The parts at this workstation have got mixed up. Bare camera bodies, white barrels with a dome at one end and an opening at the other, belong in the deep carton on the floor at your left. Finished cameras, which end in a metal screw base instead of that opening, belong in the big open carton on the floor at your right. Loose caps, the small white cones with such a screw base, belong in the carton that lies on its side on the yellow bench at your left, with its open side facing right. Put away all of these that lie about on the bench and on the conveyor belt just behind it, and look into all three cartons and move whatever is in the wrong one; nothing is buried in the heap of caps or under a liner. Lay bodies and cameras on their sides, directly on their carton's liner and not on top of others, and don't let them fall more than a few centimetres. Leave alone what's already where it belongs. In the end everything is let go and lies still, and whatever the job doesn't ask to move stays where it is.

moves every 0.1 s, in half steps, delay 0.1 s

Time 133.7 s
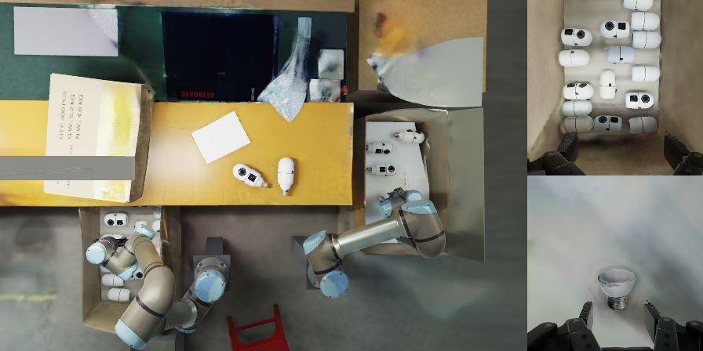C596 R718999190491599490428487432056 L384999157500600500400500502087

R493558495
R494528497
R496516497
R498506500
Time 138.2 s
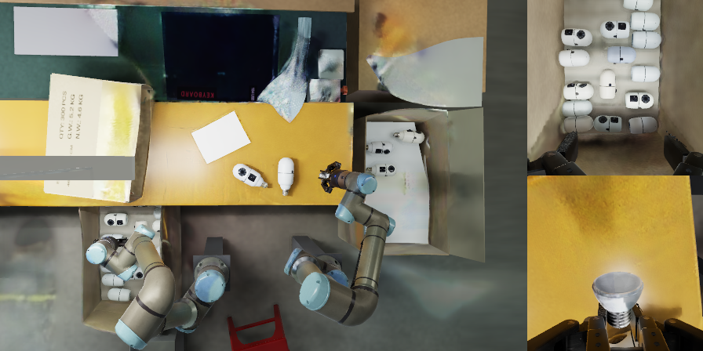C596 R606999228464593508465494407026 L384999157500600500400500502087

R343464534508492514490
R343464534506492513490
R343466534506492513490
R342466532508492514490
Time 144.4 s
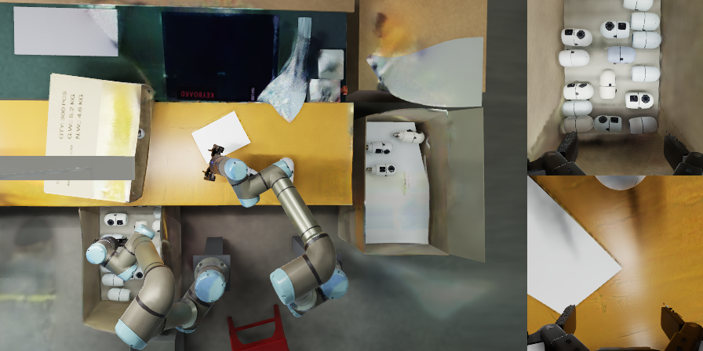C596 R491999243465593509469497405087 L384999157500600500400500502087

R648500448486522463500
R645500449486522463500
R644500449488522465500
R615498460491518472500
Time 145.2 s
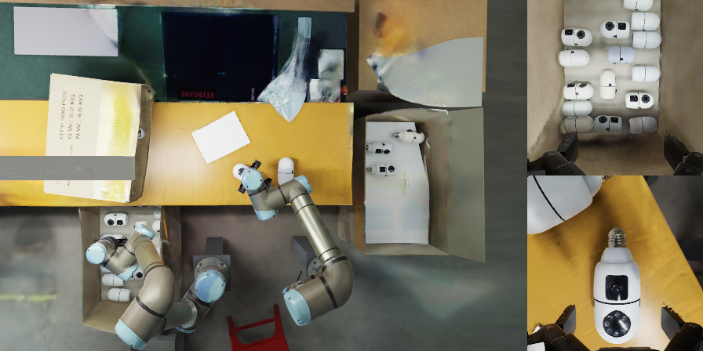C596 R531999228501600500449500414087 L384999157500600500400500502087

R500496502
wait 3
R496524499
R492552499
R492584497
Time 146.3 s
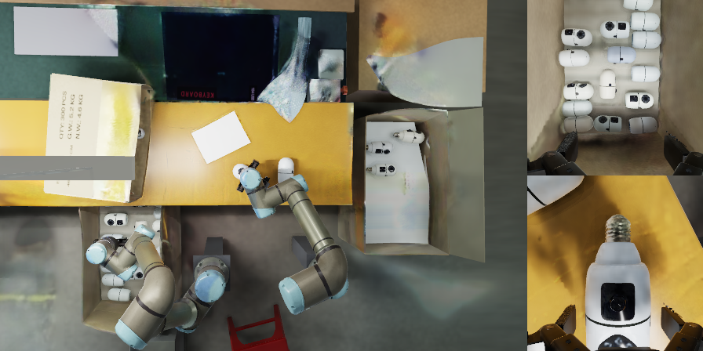C596 R530999228500600500449500414087 L384999157500600500400500502087

R500518498
R500506498
R500504498
R500502498500498500460
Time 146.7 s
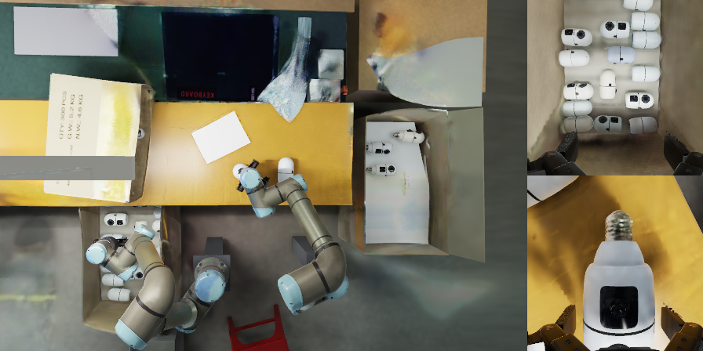C596 R530999228500600500449500414087 L384999157500600500400500502087

R500500498500498500460
R500500498500500500460
R498500498500500500460
R498500498500500500460
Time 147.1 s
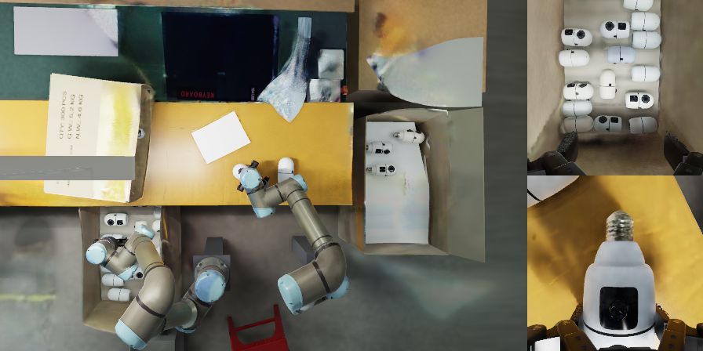C596 R530999228500600500449500414069 L384999157500600500400500502087

R500500500500500500460
hold
hold
R500472500
R502446498
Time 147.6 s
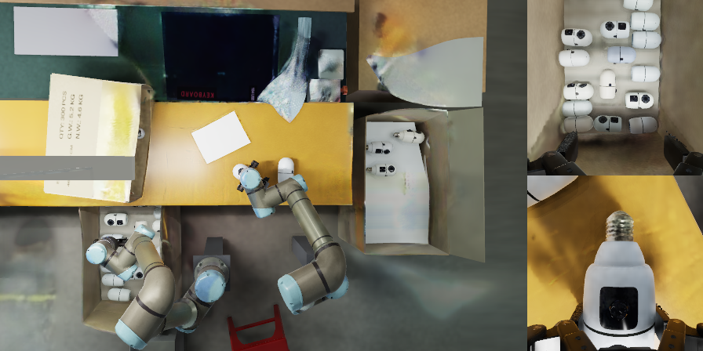C596 R530999228500600500449500414069 L384999157500600500400500502087

R533406500
R561388499
R608396499
R631420496
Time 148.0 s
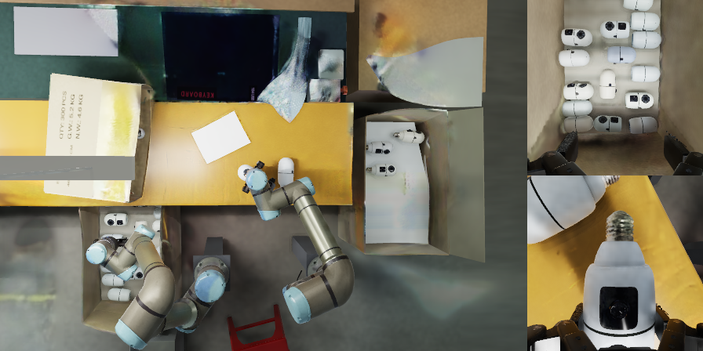C596 R537999227500600500449500414069 L384999157500600500400500502087

R654446494500506500490
R654452494500512500490
R658474490500528500490
R659490486500540500490
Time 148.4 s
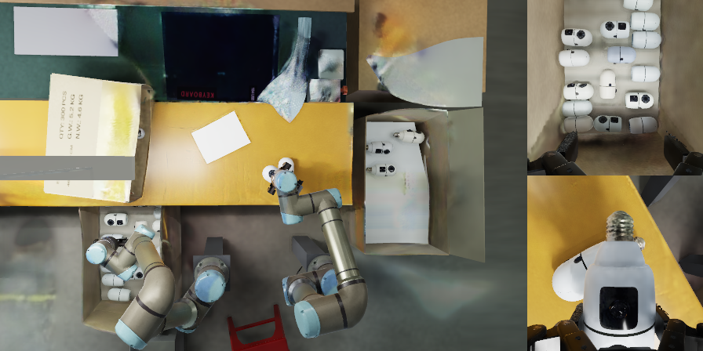C596 R564997226500600500445500416069 L384999157500600500400500502087

R662510481500556500490
R660516481500562500490
R658528480500570500490
R656532480500572498490
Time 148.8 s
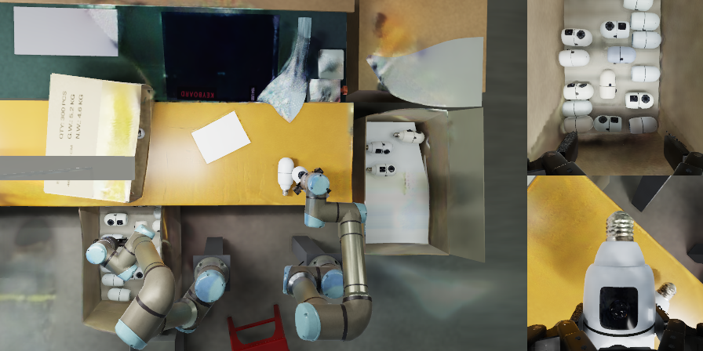C596 R593998223500600500420500440069 L384999157500600500400500502087

R657540478500578498490
R657542478500580498490
R655546477500584500490
R653550477500584500490
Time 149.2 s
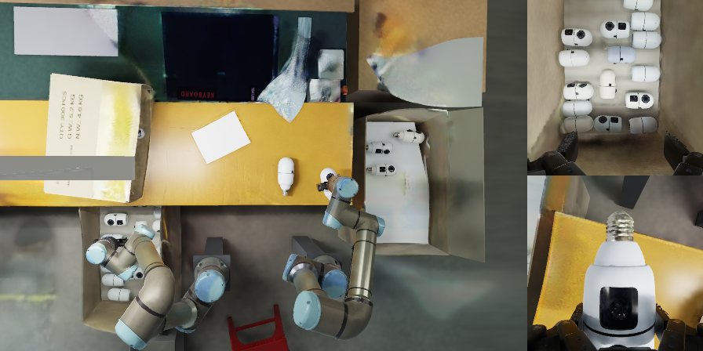C596 R621999219501600500401501484069 L384999157500600500400500502087

R653554475500586500490
R651556475500586500490
R649560474500586500490
R649562474500586500490
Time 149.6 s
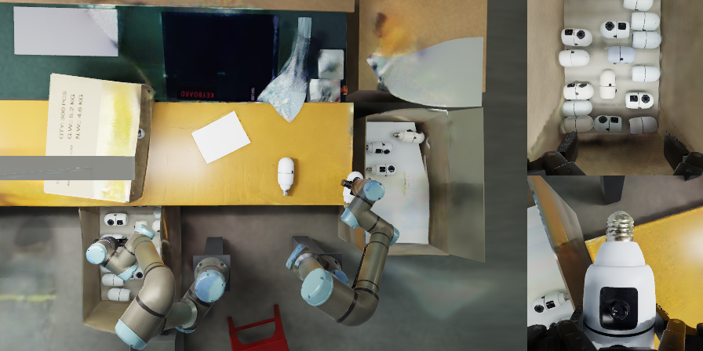C596 R648999214500600499407501537069 L384999157500600500400500502087

R647570474500584500490
R645572476500582498490
R641580475500578498490
R639582475500576498490
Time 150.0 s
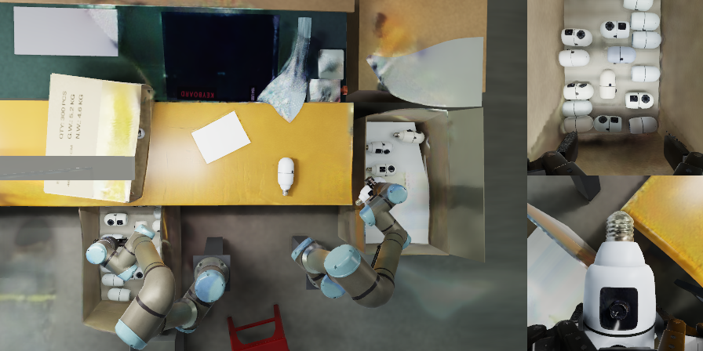C596 R675999210501600499439501579069 L384999157500600500400500502087

R633592475500570500490
R626600476500566500490
R616614478500558500490
R608620477502552500490
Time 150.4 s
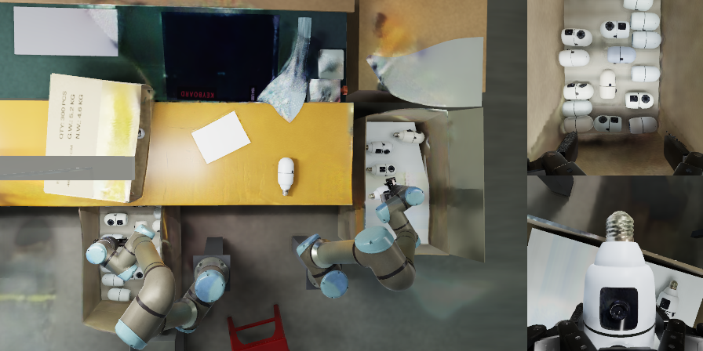C596 R698999206501600499478501598069 L384999157500600500400500502087

R587634479500536500490
R573642481500526500490
R552654485500512500490
R543656486500506500490
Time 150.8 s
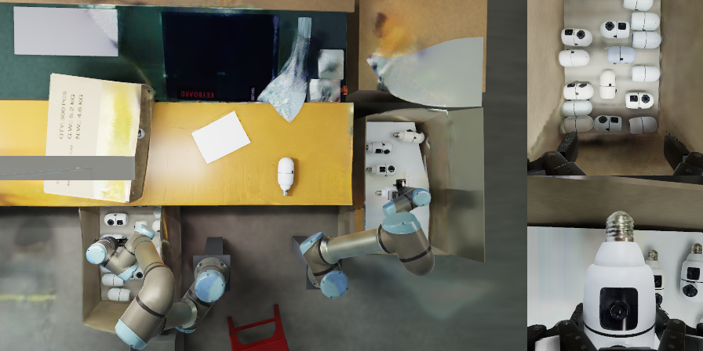C596 R713999202501600499500501600069 L384999157500600500400500502087

R533660486
R533660486
R528662483
R525662484
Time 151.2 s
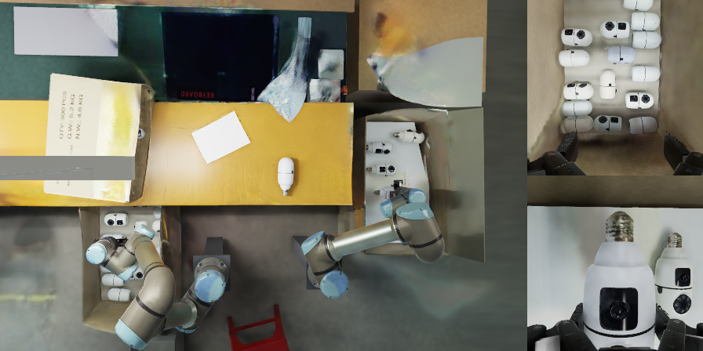C596 R720999200501600500501500600069 L384999157500600500400500502087

R515644486
R508628489
R501584494
R501556496
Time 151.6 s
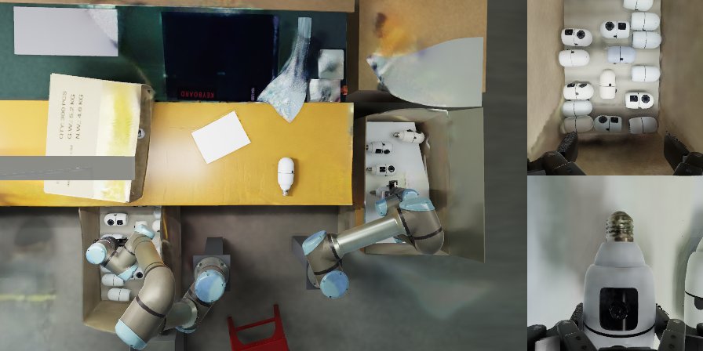C596 R722999198501600500501500600069 L384999157500600500400500502087

R500522498
R500514498
R500504498500500500519
R500502498500500500519
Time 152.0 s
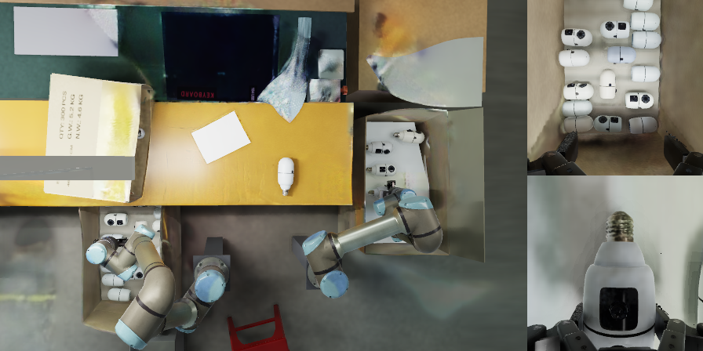C596 R722999198500600500501500600069 L384999157500600500400500502087

R500502498500500500519
R500502498500500500513
hold
hold
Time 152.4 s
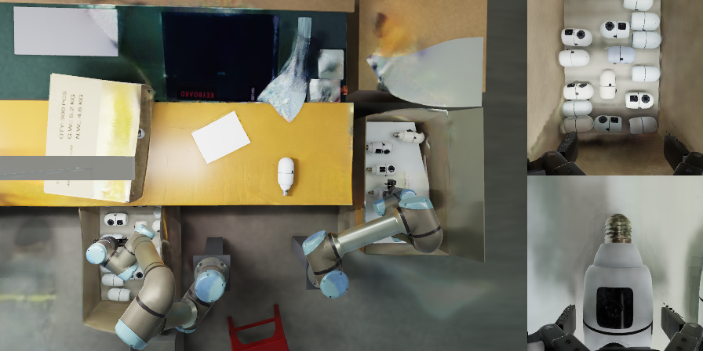C596 R723999198501600500501500600087 L384999157500600500400500502087

hold
R500474500
R500446500
R491394502500498500500
R486362508500494500500
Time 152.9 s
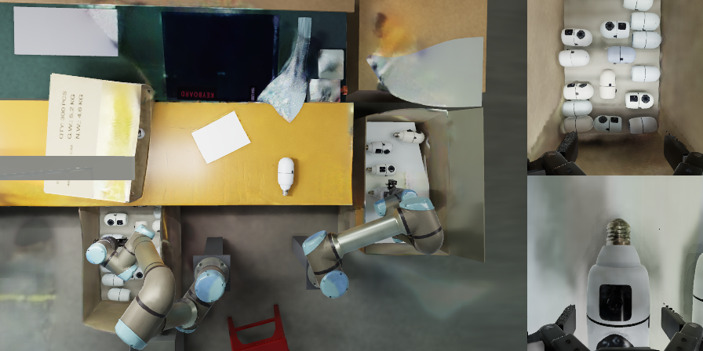C596 R722999197500600499501501600087 L384999157500600500400500502087

R463344516500480500500
R447348525500470500500
R432352528500456500500
R434352529500452500500
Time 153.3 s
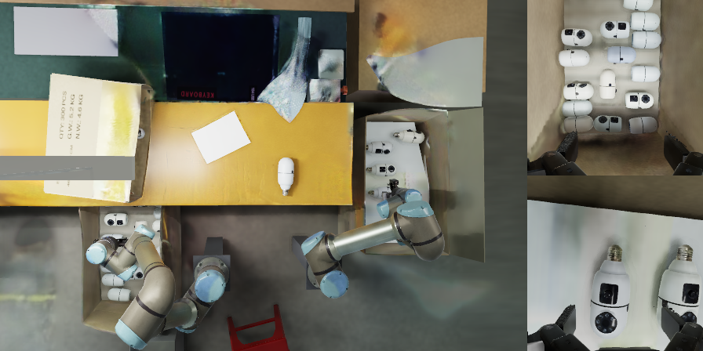C596 R715999200500600499488501599087 L384999157500600500400500502087

R436350527500444500500
R440348526500442500500
R436350525500440500500
R432352526500440500500
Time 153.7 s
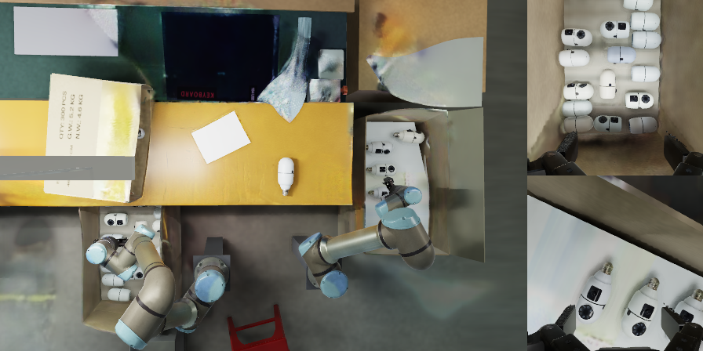C596 R704999205500600499455501589087 L384999157500600500400500502087

R416364527500444500500
R403372529500446500500
R385386528500452500500
R377392528500454500500
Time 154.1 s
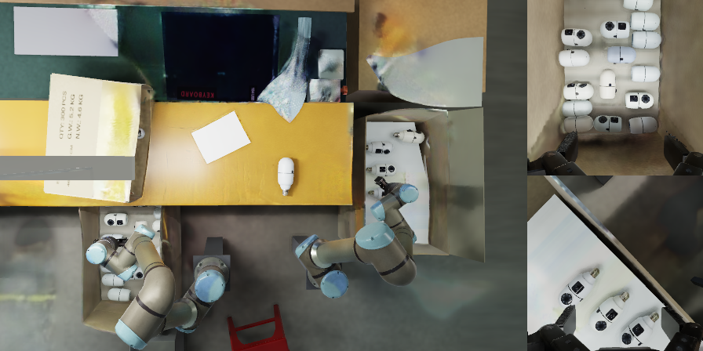C596 R688999209500600499427501569087 L384999157500600500400500502087

R369406527502460500500
R365412528502462500500
R358420529500464500500
R357422529500466500500
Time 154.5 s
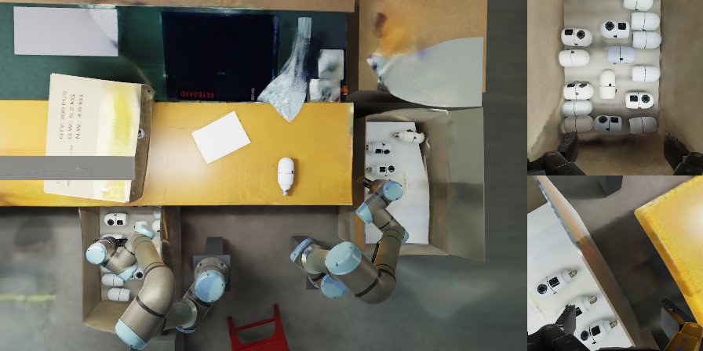C596 R665999214500600500412500548087 L384999157500600500400500502087

R355430528500468500500
R355432528500470500500
R349440527500472500500
R349442527500474500500
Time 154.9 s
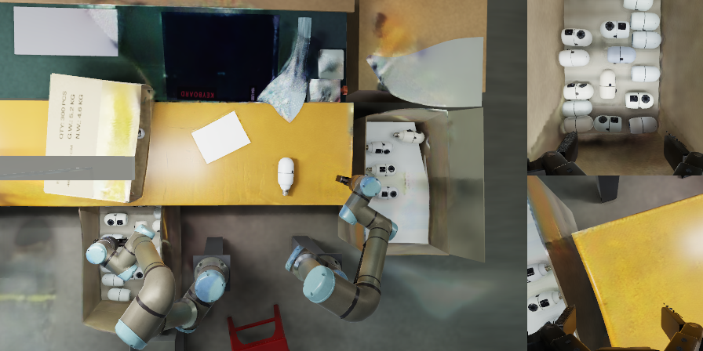C596 R639999219500600499404500529087 L384999157500600500400500502087

R347452527500476500500
R344456528500476500500
R343468526500478500500
R340474528502480500500
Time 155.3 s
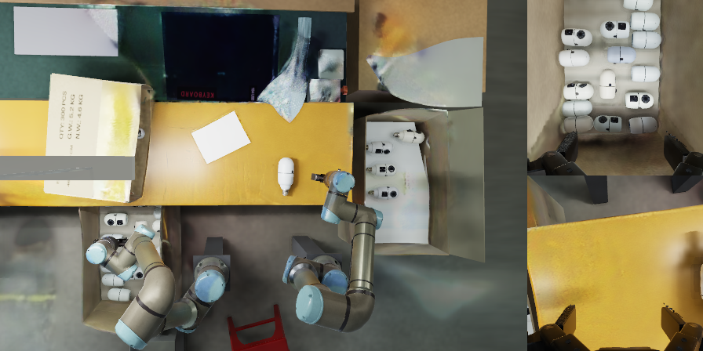C596 R611999224500600499401500514087 L384999157500600500400500502087

R341490526500486500500
R341498526500488500500
R373508517500494500500
R404512513
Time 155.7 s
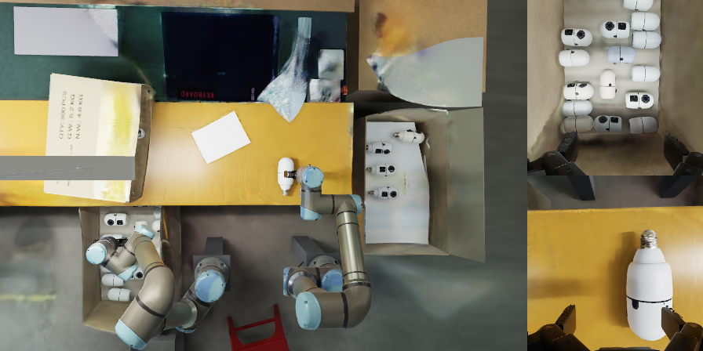C596 R583999229500600500400500505087 L384999157500600500400500502087

R452510505
R477504504
hold
hold
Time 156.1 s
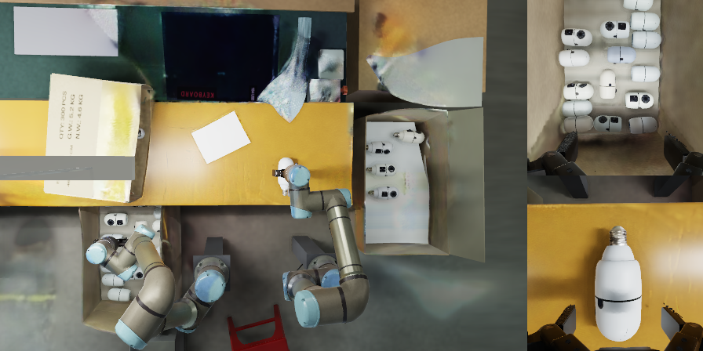C596 R574999231500600500400500505087 L384999157500600500400500502087

R494526499
R492552499500498500500
R492584497
R496592497
R498576498
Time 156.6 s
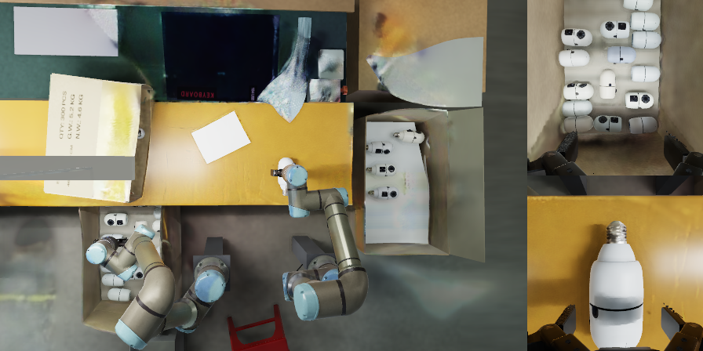C596 R573999231500600500400500504087 L384999157500600500400500502087

R498552498
R498524498
R498516498
R500504498
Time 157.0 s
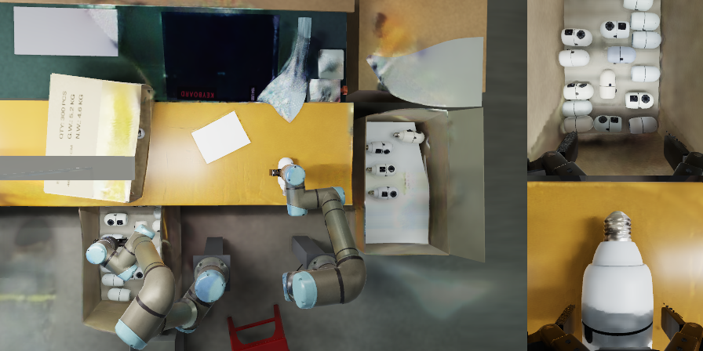C596 R573999231500600500400500504087 L384999157500600500400500502087

hold
R500500498500500500460
R500498498500500500460
R500498498500500500460
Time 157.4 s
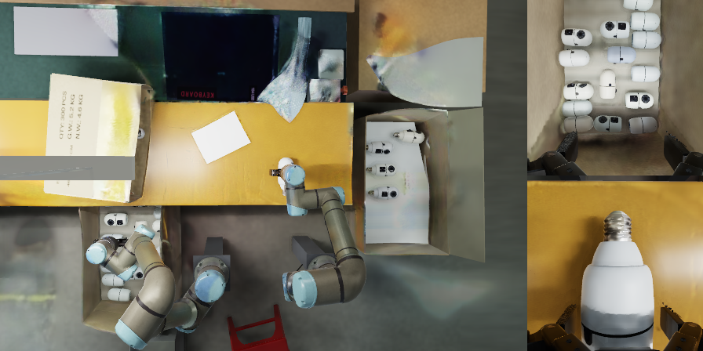C596 R573999230500600500400500504078 L384999157500600500400500502087

R500498500500500500460
R500500500500500500460
R500500500500500500460
R502472500500500500460
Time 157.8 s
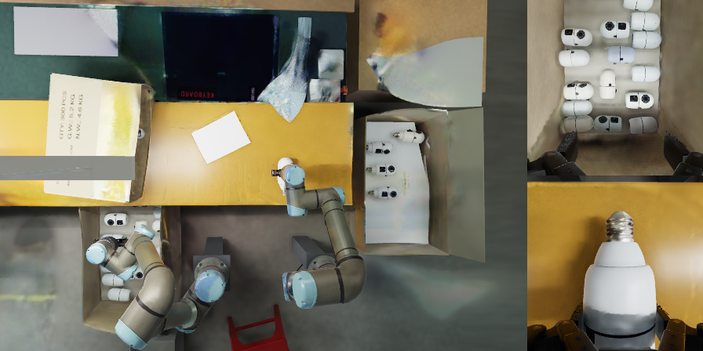C596 R573999230500600500400500504069 L384999157500600500400500502087

R502446500
R534410502
R566396504
R615408505500502500490
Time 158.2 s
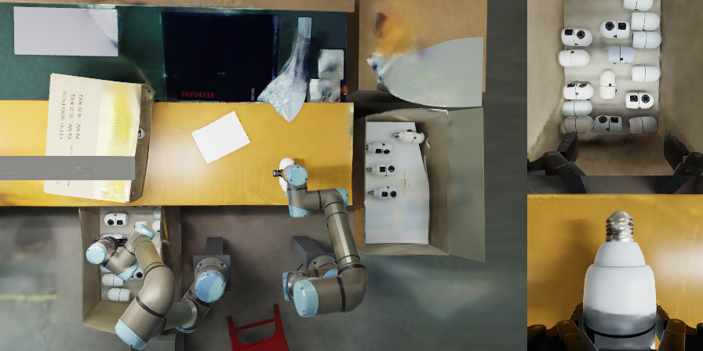C596 R576999230500600500400500504069 L384999157500600500400500502087

R637430507500504500490
R657472506500520500490
R657494506500532500490
R659520507500546500490
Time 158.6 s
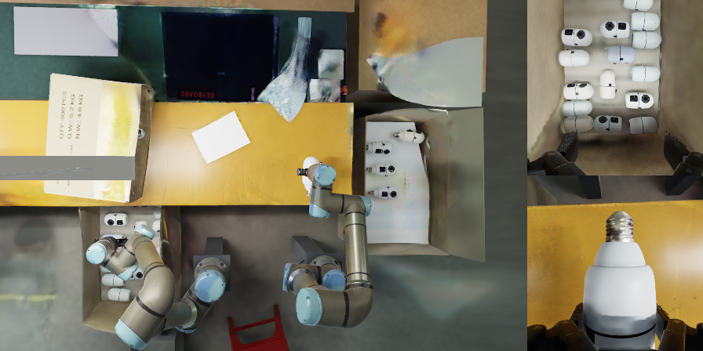C596 R600999231500600500401500511069 L384999157500600500400500502087

R657528508500550500490
R657542506500556500490
R655548506500558500490
R655552506500562500490
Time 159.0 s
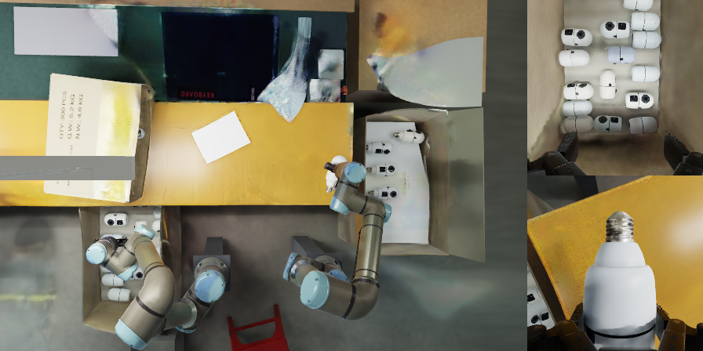C596 R629999233500600500409500542069 L384999157500600500400500502087

R653554508500562500490
R653556510500562500490
R651560509500562500490
R649564509500562500490
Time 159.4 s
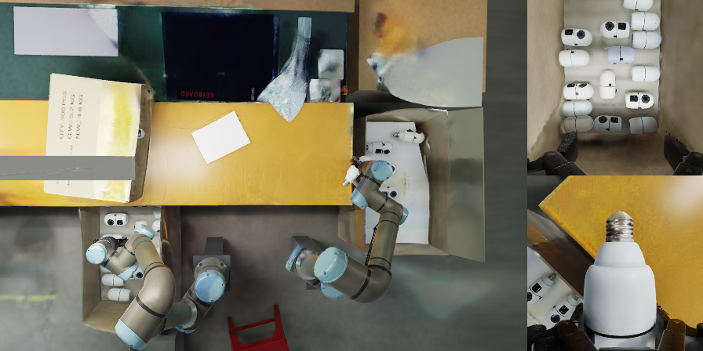C596 R657999234500600500432500573069 L384999157500600500400500502087

R649568509500560500490
R647572509500556500490
R645576510500554500490
R641582509500550500490
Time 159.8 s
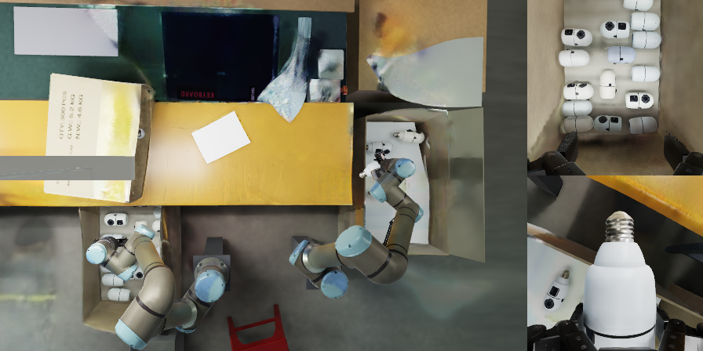C596 R683999235500600500463500593069 L384999157500600500400500502087

R638586511500546500490
R632594510500540500490
R628600511500536500490
R618612509500526500490
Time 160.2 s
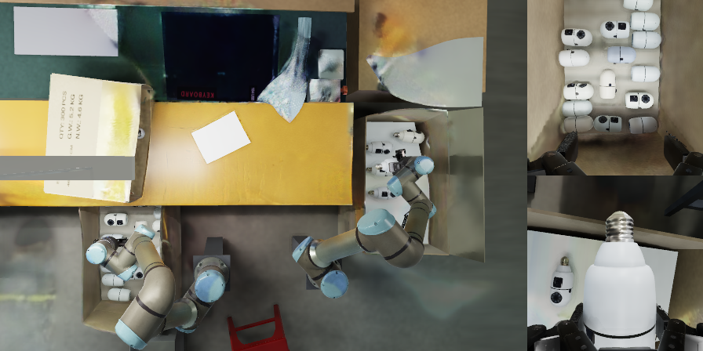C596 R708999238500600500490500600069 L384999157500600500400500502087

R612618510500520500490
R600628510498510500490
R595632513
R589636512
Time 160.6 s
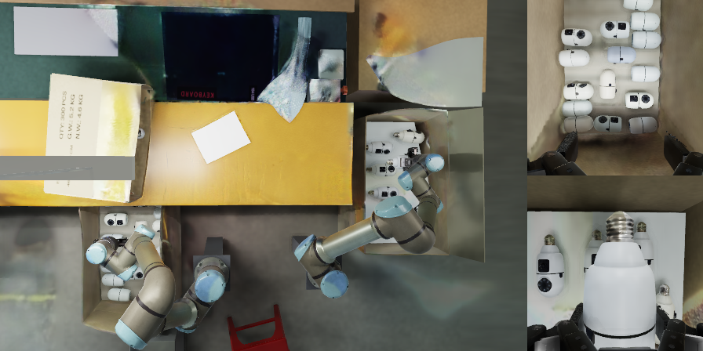C596 R727999240500600500502500600069 L384999157500600500400500502087

R588638510
R584640507
R582642507
R576644506500500498490
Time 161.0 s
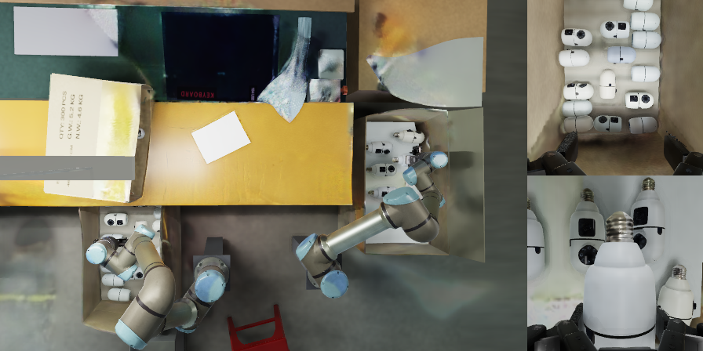C596 R743999242500600499502501600069 L384999157500600500400500502087

R571648503
R549636501
R533624500
R511586498
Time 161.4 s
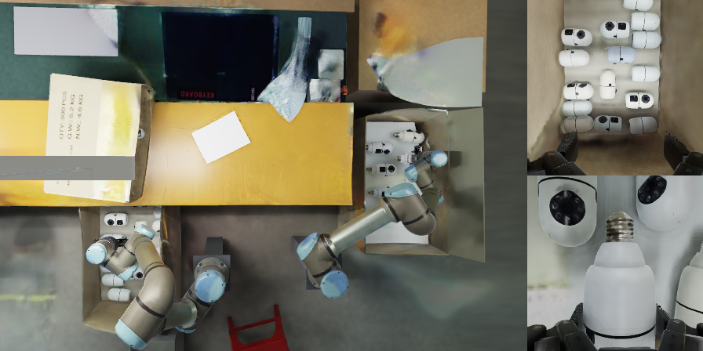C596 R755999243501600500502500600069 L384999157500600500400500502087

R507556497
R500524498
R502514498
R500504498500500498519
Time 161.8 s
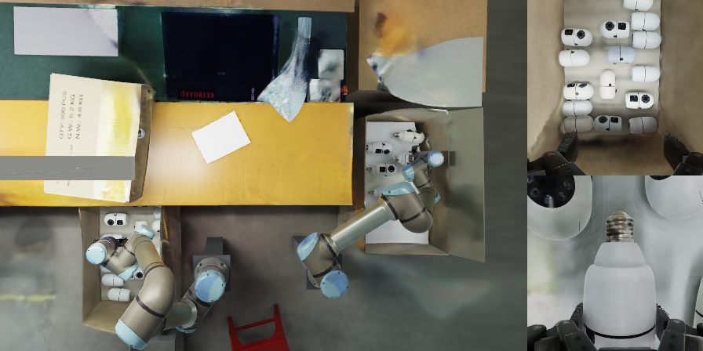C596 R756999243501600500502500600069 L384999157500600500400500502087

R500502498500500498519
R498502498500500500519
R502498500500500500513
hold
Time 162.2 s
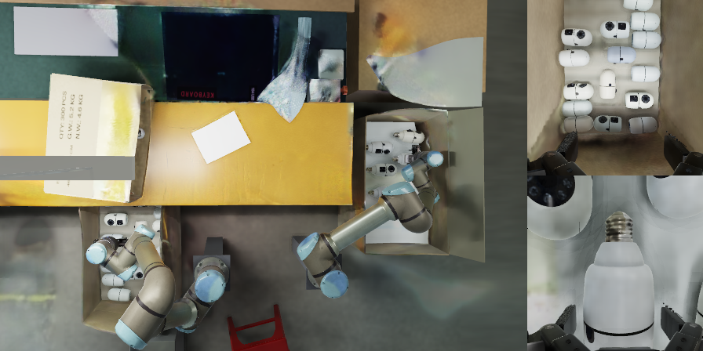C596 R756999243501600500502500600087 L384999157500600500400500502087

hold
hold
hold
R500472500
R500444500
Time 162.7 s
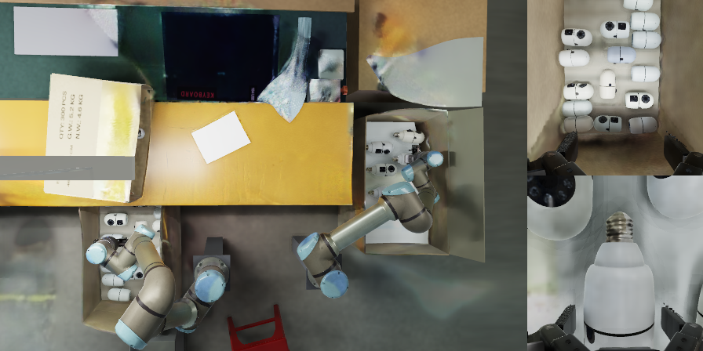C596 R755999242501600500502500600087 L384999157500600500400500502087

R497392493
R495362485
R488342463
R487346447
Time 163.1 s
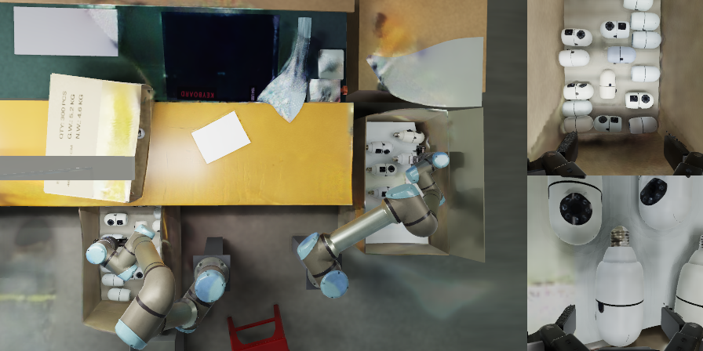C596 R755999241501600500502500600087 L384999157500600500400500502087

R484350432
R484350432
R483352428
R481354425
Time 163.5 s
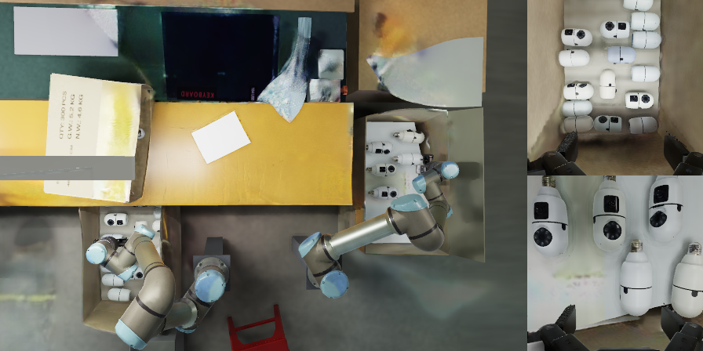C596 R752999229501600500502500600087 L384999157500600500400500502087

R483358418500500502500
R481360415499500504500
R486362412
R485362414
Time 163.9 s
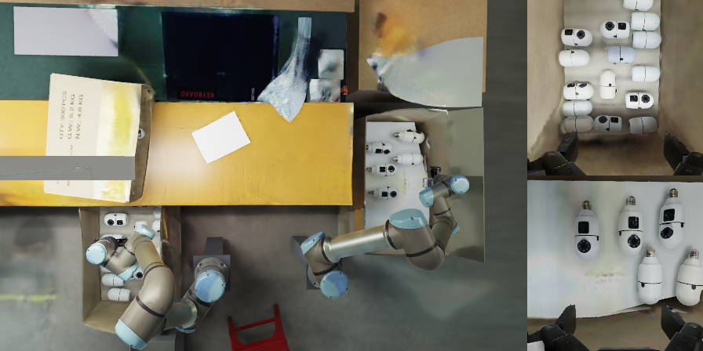C596 R749999214500600499502501600087 L384999157500600500400500502087

R488362412
R487362414
R491390429
R491416448
